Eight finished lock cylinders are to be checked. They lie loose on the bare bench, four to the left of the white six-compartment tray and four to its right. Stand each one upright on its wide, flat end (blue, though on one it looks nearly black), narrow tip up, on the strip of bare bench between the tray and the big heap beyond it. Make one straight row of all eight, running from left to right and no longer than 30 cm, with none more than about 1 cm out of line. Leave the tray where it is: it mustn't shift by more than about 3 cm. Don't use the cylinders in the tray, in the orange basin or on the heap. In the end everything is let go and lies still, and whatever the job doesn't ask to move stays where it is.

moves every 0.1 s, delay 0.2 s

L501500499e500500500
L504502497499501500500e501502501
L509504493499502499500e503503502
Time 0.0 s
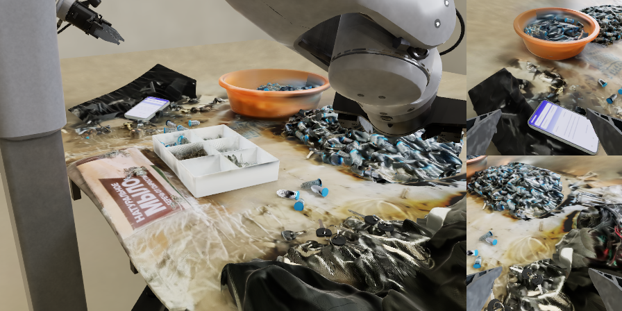C522 R555549389540558571588497453079e467467340 L417550598582557504507498400079e329488531

L514505490499503499500e505505504
L519506487498505499500e506506505
L524506484498506499500e509508507
L527506481498507499500e509508508
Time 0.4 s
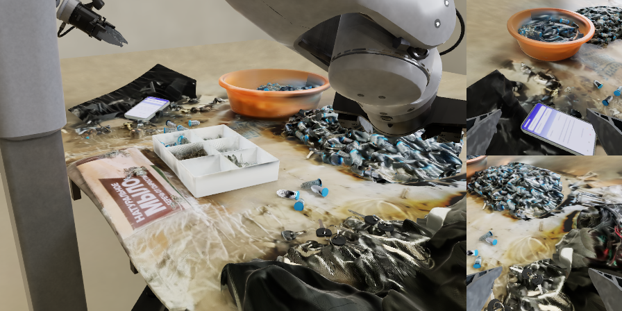C522 R555549389540558571588497453079e467467340 L422552594583556500502496400079e330490532

L529505478498508499500e511508508
L531505476498509499500e512507510
L533504474498510499500e514507511
L534503472499510500500e515506511
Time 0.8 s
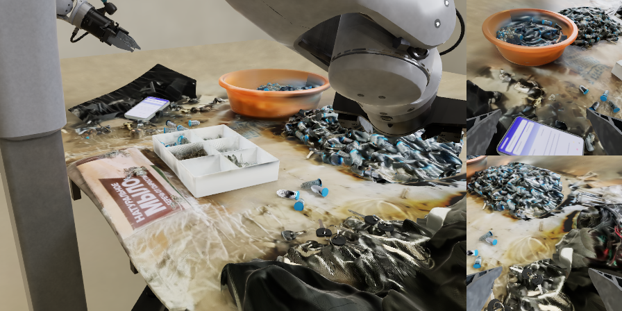C522 R555549389540558571588497453079e467467340 L433555585583555489492492401079e335493535

L533501471500511500500e515504511
L532500471500512500500e516502512
L529499472501512501500e517501513
L527498473502512501500e516498512
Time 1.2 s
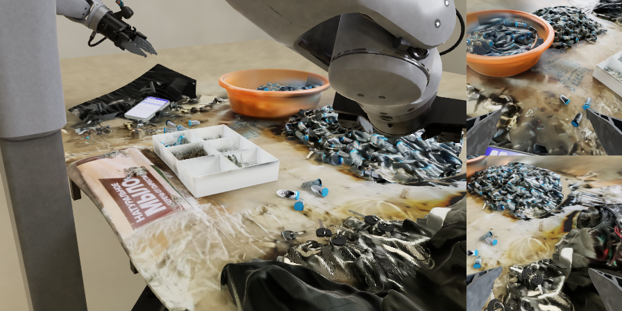C522 R555549389540558571588497453079e467467340 L446556574580555476477491403079e340494540

L523497473502512502500e516496512
L519498476503511503500e515494512
L516497479504511503500e514492511
L512498482505510503500e513491510
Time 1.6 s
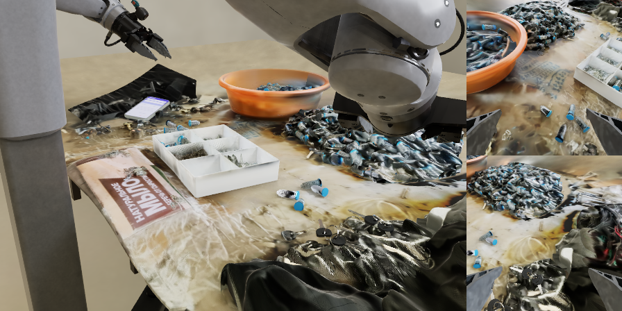C522 R555549389540558571588497453079e467467340 L455556563573558465462492408079e347493544

L508498485505509504500e511489509
L504499488505509504500e510488508
L501498492506508504500e508487507
L498498495506507505500e506487506
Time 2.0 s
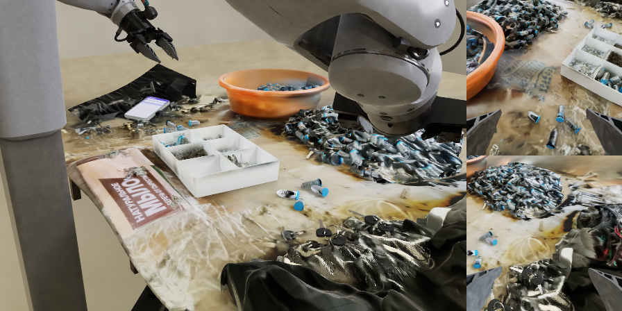C522 R555549389540558571588497453079e467467340 L458557556564566459449496414079e351489548

L496499497506506505500e504487505
L494499499505504504500e502487503
L492499501505503504500e500487502
L490500503505503504500e500488502
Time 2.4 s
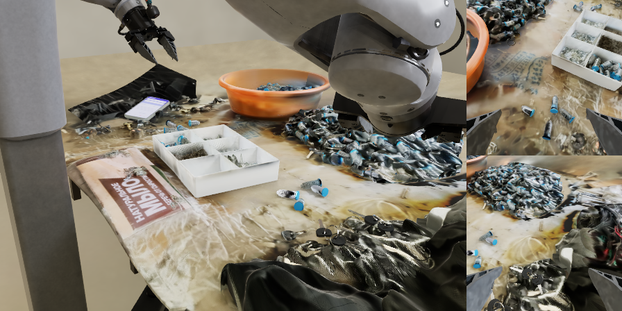C522 R555549389540558571588497453079e467467340 L455557555556573460443498418079e353484550

L490500504505503504500e499490501
L490500504504502504500e499491500
L490500504503501503500e498492500
L490501504503501503500e497492499
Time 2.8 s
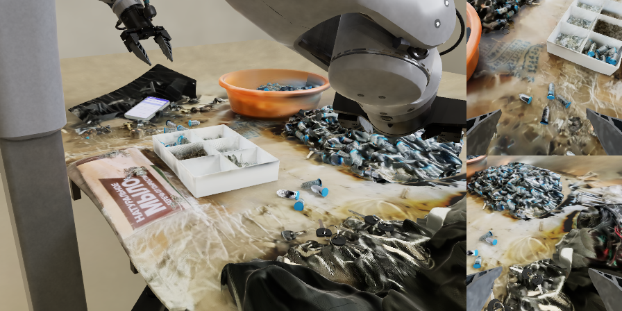C522 R555549389540558571588497453079e467467340 L451557556550578462441499419079e352480550

L491501503503501503500e497494499
L493500502502500502500e497495499
L494500502502500502500e497496499
L494500502e498497499
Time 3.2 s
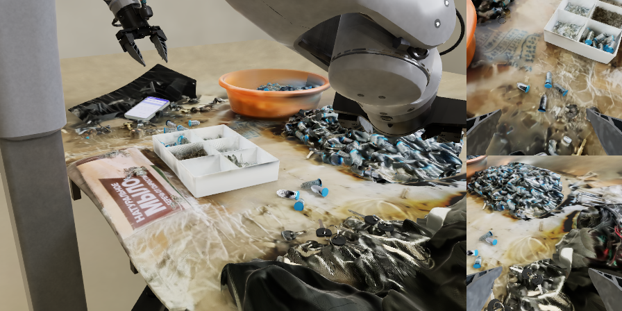C522 R555549389540558571588497453079e467467340 L447558557547581465440500420079e352478550

L496499501e498497499
L497500501e499498500
Le500499500
hold
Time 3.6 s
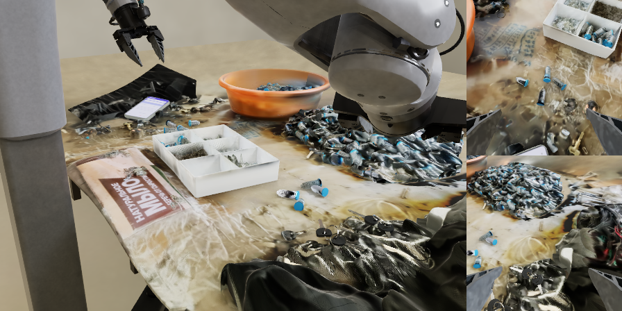C522 R555549389540558571588497453079e467467340 L446558558546582466440500420079e351477550

hold
hold
hold
R496503510499497501460 L500500500500500500460
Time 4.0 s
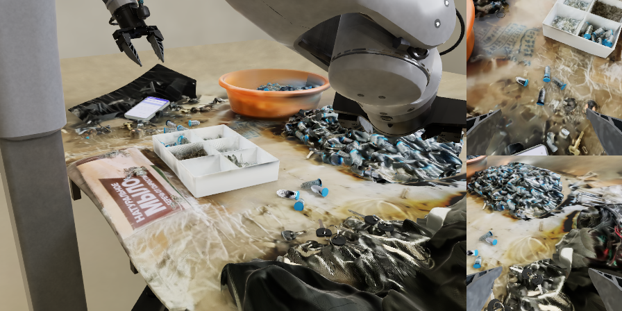C522 R555549389540558571588497453079e467467340 L446558558546582465440500420079e351477550

R493505520499495502460 L500500500500500500460
R488508536494482504463 L500500500500500500462
R484511544489471505482 L500500500500500500481
R488508547488466503493 L500500500500500500492
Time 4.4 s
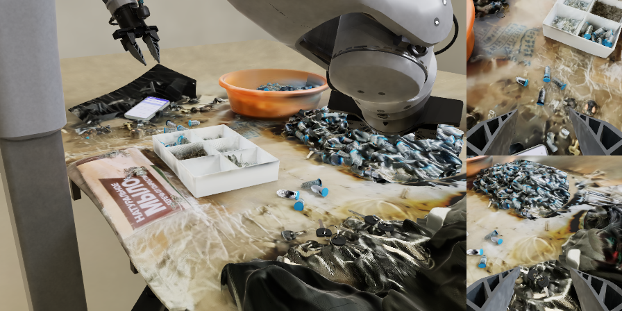C522 R551552395529564571593499464035e470469342 L446558558546582465440500420036e351477550

R489508546487464502500
R491507546488467500500
R491506548490471499500
R491505540495482499500
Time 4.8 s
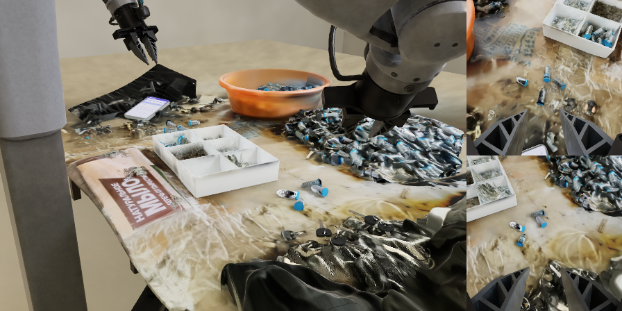C522 R545556411492579561599500513028e481477349 L446558558546582465440500420029e351477550

R493503534499491499500
R496502516499497499500
R498500507
hold
